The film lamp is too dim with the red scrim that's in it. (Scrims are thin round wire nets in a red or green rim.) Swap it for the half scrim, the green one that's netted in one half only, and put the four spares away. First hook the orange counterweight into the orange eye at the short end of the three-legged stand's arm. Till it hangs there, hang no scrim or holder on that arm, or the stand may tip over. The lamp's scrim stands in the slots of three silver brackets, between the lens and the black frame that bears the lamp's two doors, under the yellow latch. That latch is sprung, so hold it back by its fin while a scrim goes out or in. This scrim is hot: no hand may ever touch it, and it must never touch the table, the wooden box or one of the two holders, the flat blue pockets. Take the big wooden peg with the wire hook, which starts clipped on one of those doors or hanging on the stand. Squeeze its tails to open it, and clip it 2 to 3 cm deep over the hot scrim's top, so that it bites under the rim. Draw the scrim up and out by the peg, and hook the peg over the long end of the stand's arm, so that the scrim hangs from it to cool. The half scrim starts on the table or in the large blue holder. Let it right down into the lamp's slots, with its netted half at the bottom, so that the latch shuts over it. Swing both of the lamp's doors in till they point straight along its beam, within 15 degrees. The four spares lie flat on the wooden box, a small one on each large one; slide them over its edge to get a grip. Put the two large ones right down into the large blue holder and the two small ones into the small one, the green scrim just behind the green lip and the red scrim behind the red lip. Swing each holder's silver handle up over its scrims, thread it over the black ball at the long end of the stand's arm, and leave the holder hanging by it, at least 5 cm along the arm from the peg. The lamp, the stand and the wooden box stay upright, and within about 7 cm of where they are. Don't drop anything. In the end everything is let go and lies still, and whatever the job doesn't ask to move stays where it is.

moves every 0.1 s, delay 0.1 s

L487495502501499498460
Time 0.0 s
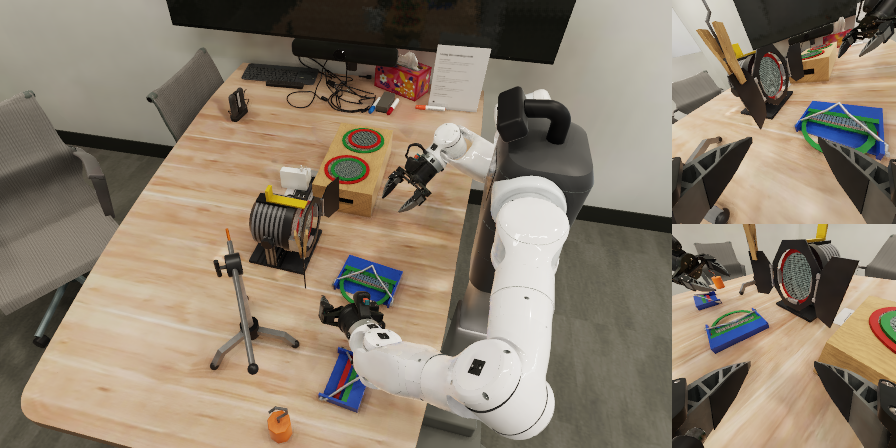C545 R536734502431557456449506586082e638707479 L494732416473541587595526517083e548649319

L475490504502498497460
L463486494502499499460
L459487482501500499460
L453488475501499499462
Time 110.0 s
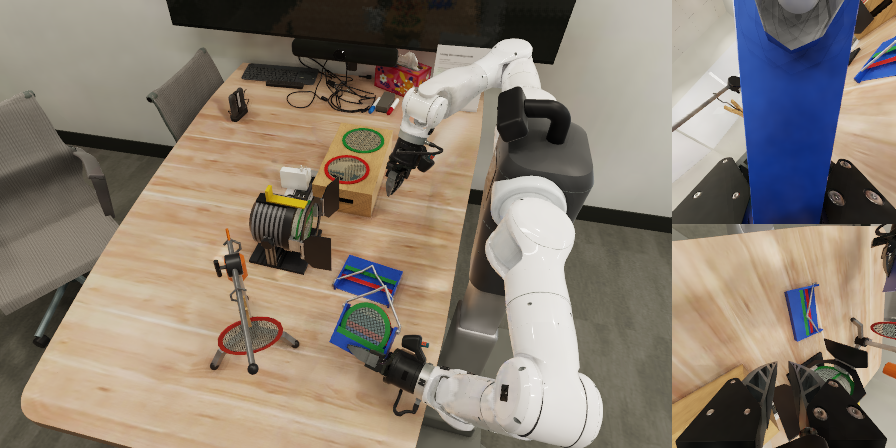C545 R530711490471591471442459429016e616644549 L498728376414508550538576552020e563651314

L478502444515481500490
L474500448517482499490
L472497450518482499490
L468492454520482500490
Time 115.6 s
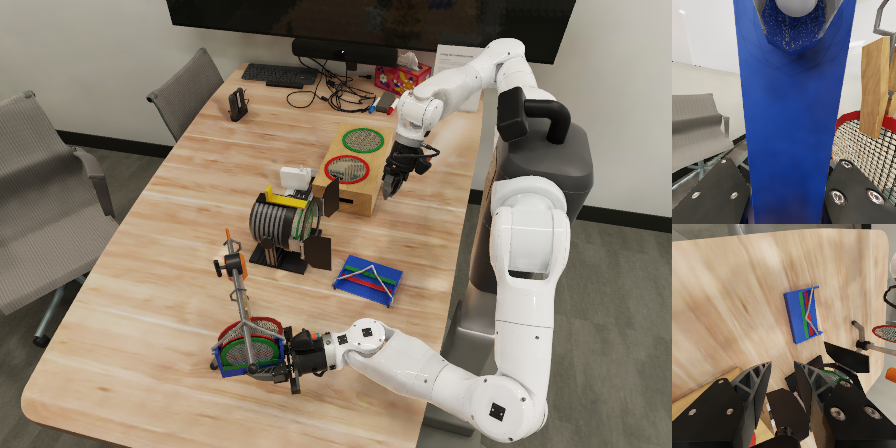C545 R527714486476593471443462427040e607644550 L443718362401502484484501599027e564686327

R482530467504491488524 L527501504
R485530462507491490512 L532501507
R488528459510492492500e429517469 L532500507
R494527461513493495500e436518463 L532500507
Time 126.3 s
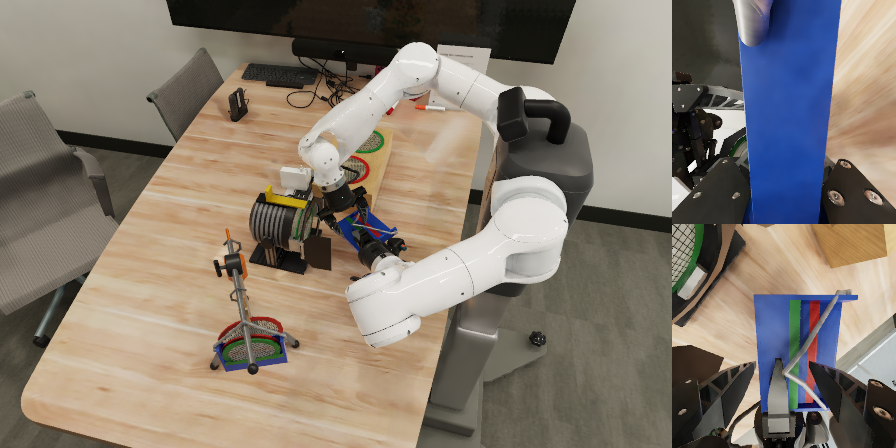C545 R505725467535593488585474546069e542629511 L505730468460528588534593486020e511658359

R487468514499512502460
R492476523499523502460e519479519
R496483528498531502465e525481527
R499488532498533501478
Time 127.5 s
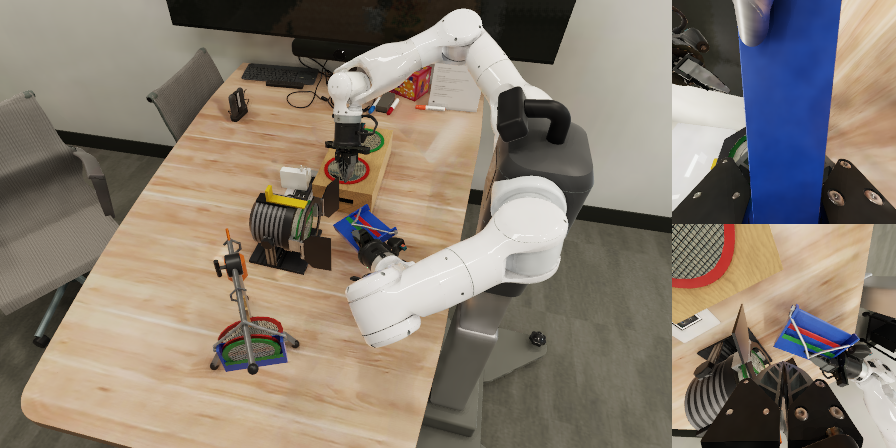C545 R498705497494589456571472435000e576622540 L505730468460527588534593486020e511658359

R499498521494533497500
R499501520494532496500
R499503521494532496500
R498505521494532496500e522505506
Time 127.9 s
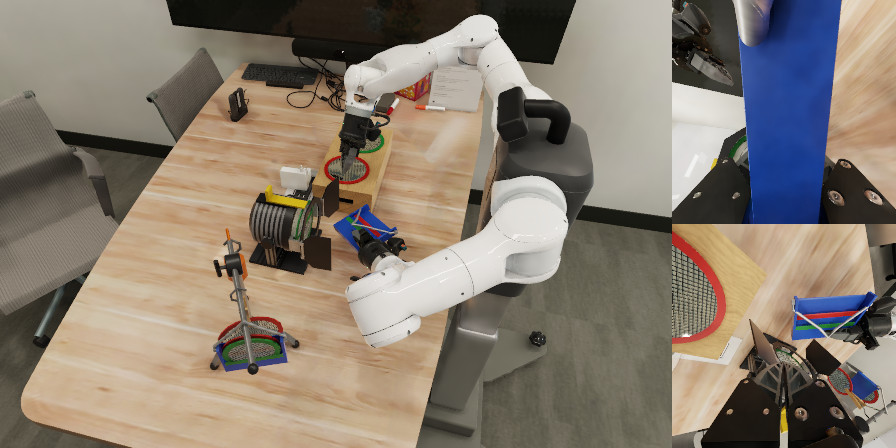C545 R497705508475586456529464412000e589628547 L505730468460527588534593486020e511658359

R498506521494531496500e518501503
R497508524495531495500
R496509524494532495500
R494511525494532495500
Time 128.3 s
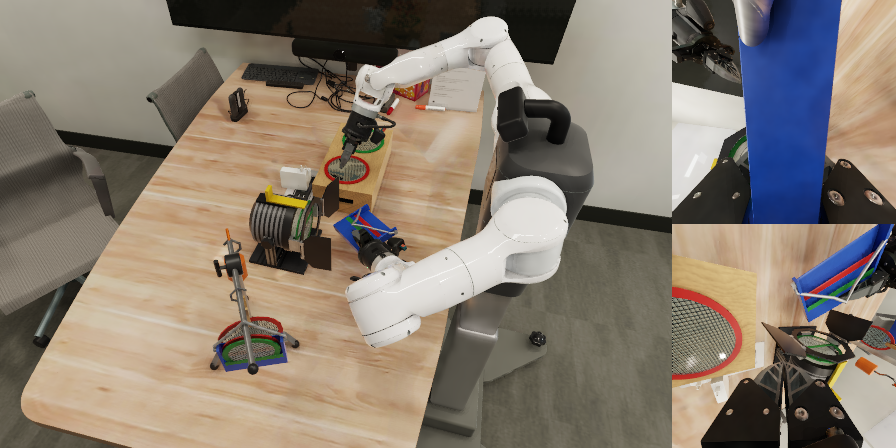C545 R495707518461585464483455412000e596629548 L505730468460527588534593486020e511658359

R494513526494532494500
R492515527495532494500
R491517529495531494500e493507500
R490521530495530493500e487509500
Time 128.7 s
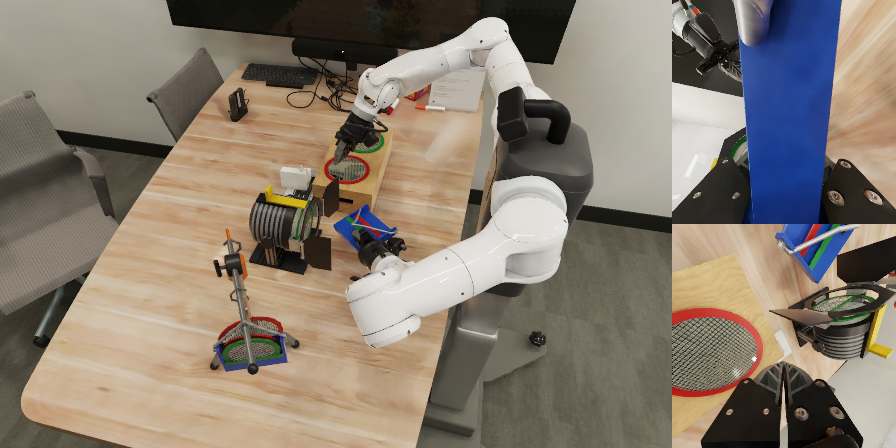C545 R492713529453586478441452436000e596630549 L505730468460527588534593486020e511658359

R487521532494531493500
R485521531495529493500
R485521532495527493500
R485520530496523494500
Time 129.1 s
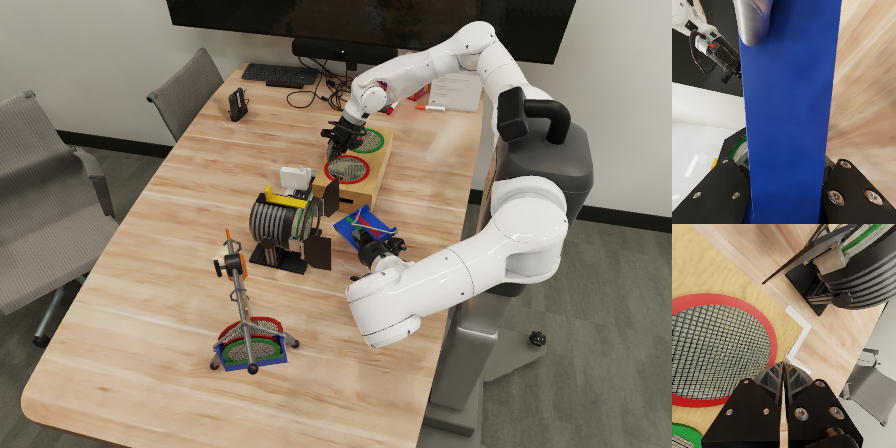C545 R486721542455589491415455472000e588632547 L505730468460527588534593487020e511658359

R486519529497520495500
R492511516498511497500e487510497
R499504506500503499500e498507500
hold
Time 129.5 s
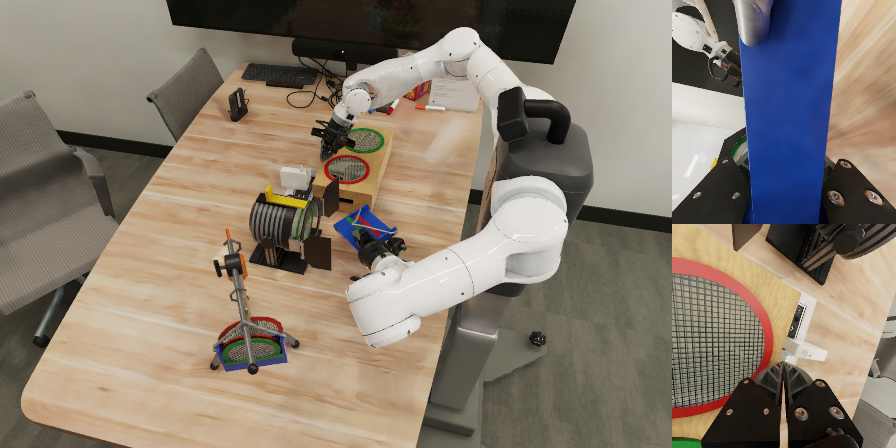C545 R482727550459591497409459493000e579635545 L505730468460527588534593487020e511658359

hold
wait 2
R500505501
R499510501
R499509500
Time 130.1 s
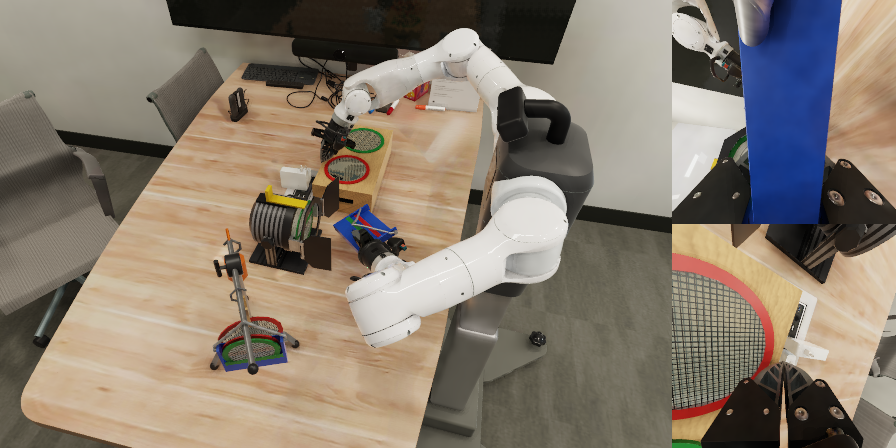C545 R482728551459591497409459494000e579636545 L505730468460527588534593487020e511658359

R500507500
R501505500
R502505500
R505504499
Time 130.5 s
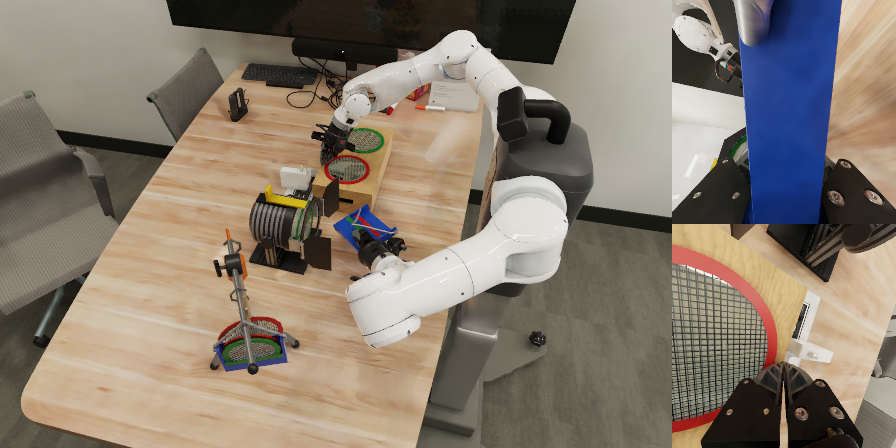C545 R482731551459591497409459494000e579637545 L505730468460527588534593487020e511658359

R509504498
R517504495
R522504494
R523504493
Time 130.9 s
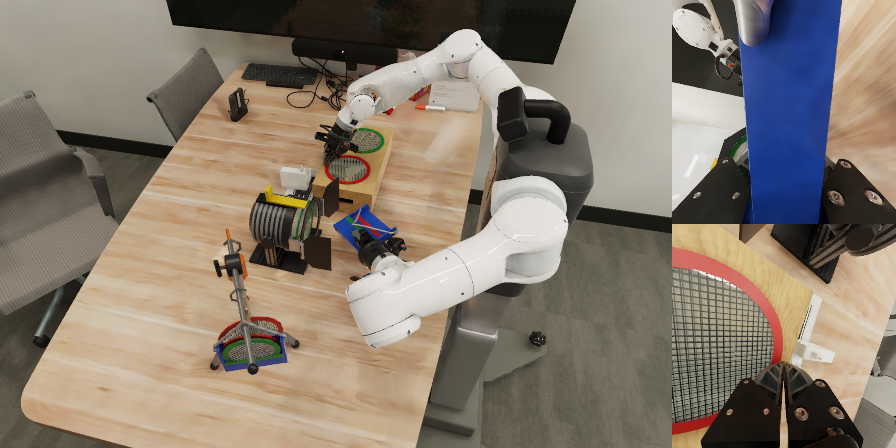C545 R485731550458591498410458494000e582637547 L505730468460527588534593487020e511658359

R523504493
R524504493
R524504493e523507505
R524504492e523508505
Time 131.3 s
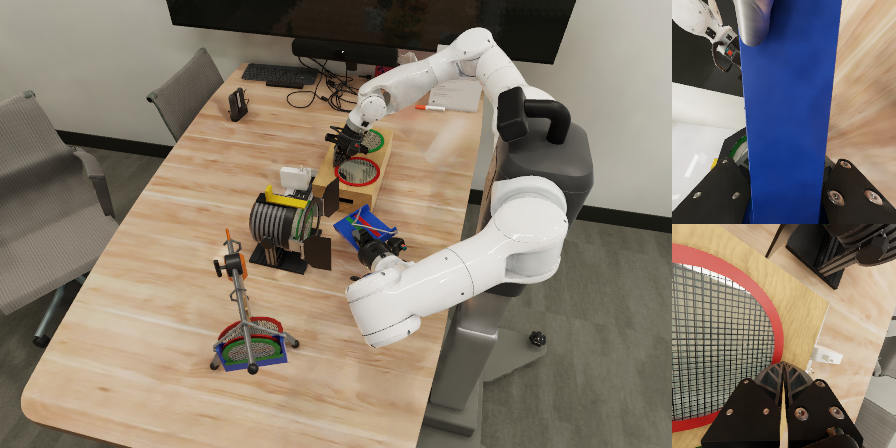C545 R493731548458591498410458494000e590637549 L505730468460527588534593487020e511658359

R523504491
R515504493
R507504497
R505504498
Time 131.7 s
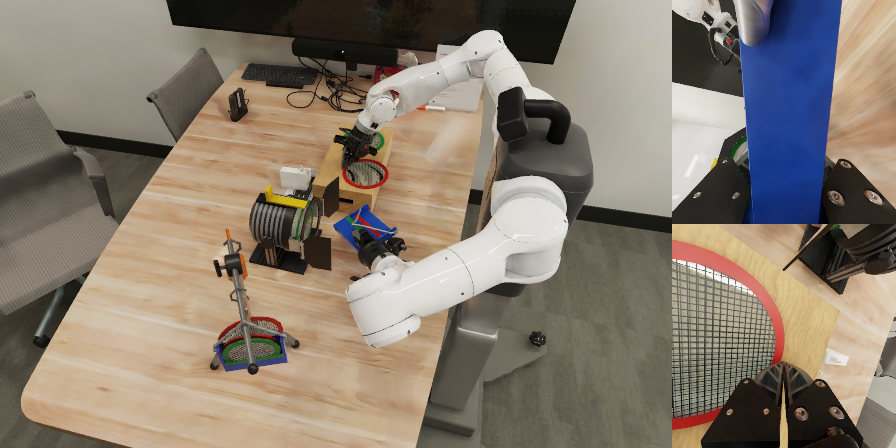C545 R499731546458591498410458494000e597639550 L505730468460527588534593487020e511658359

R505504498
R505504499
R504504499
R504504499
R504504499
R501491500
R498479500500500500500
R501472497498502515528
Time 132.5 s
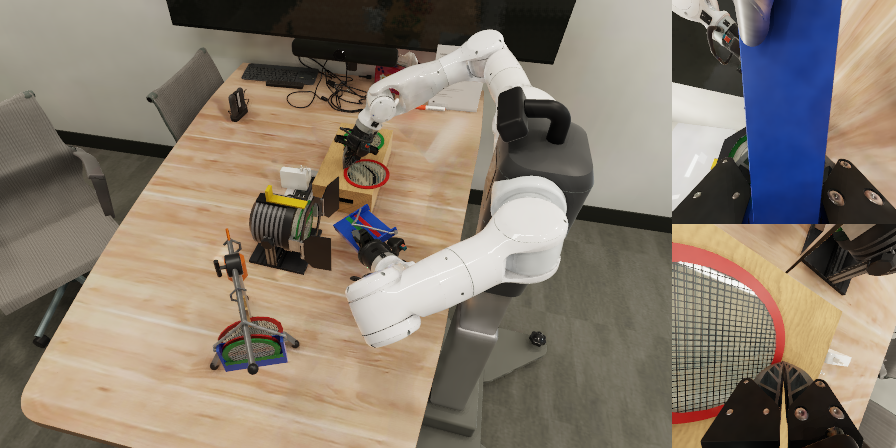C545 R500730545460592498409460494000e598638550 L505730468460527588534593487020e511658359

R510472494496503528528
R525479489496502531518
R529481484498501531500
R541490480500500529500
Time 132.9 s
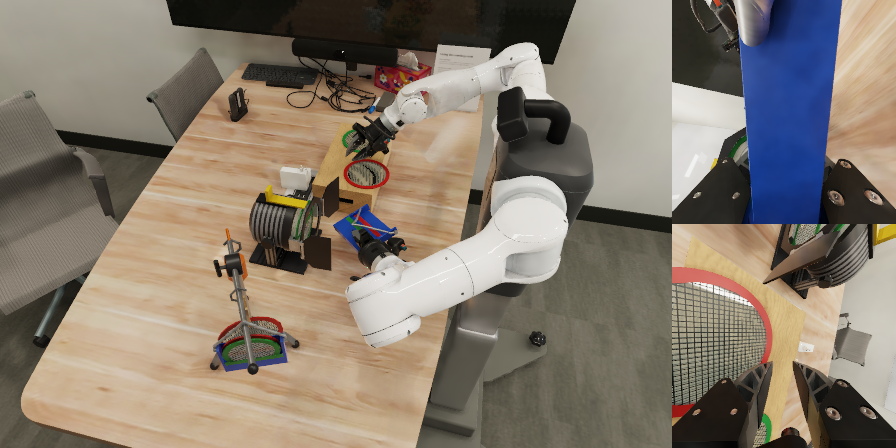C545 R506718544428569497431428498027e626647546 L505730468460527588534593487020e511658359

R551496479502499528500e565503464
R555505480503498524500e546490469
R556513482504497520500
R545517487502497515500
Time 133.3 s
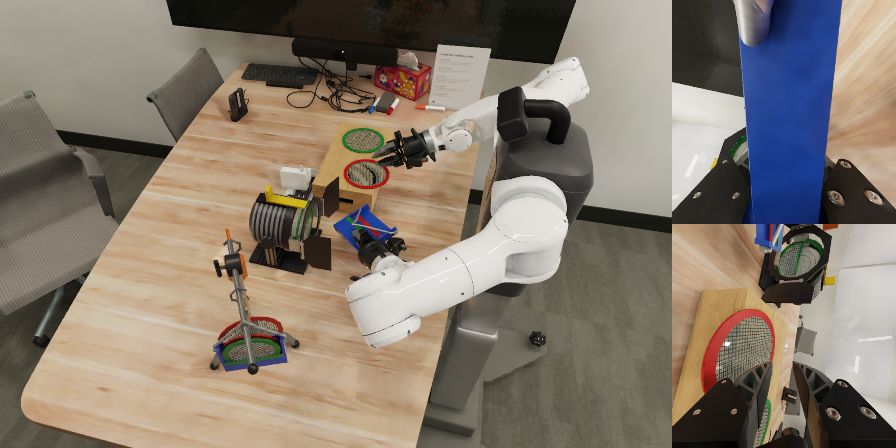C545 R526717535406534497466406492027e650650533 L505730468460527588534593487020e511658359

R536520494501498510500
R524516497501497509500e493503506
R517515500500497508500e488506510
R509513501498497507500
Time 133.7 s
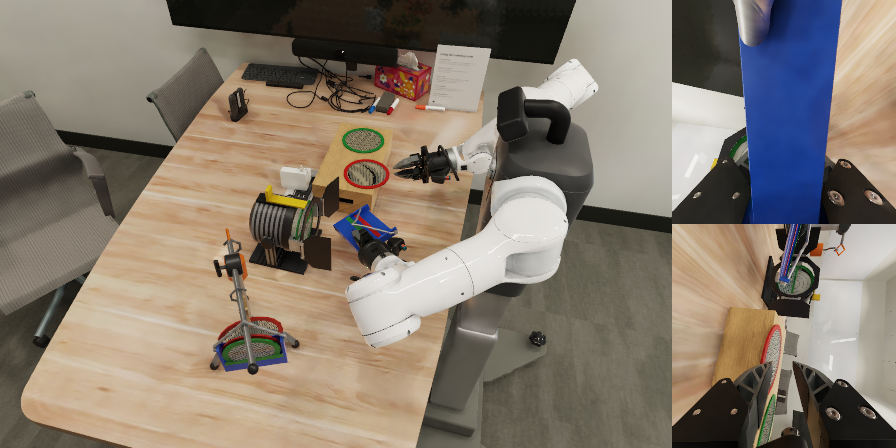C545 R540723531402517493483402491027e652651531 L505730468460527588534593487020e511658359

R505514503497498506500
R496512506495498508500
R491512508494497509500
R483508509496498506500
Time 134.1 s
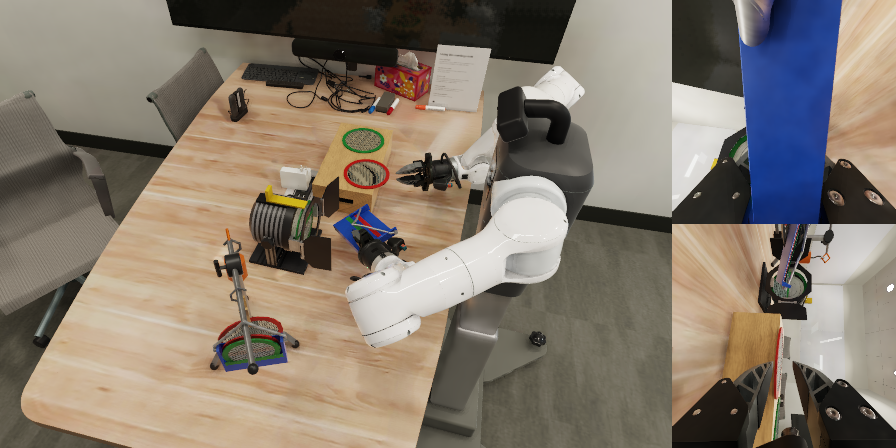C545 R541729532401506488495400497027e647658534 L505730468460527588534593487020e511658359

R478505509498499504500
R480500507499500503500
R484500505
R491499503500500500473
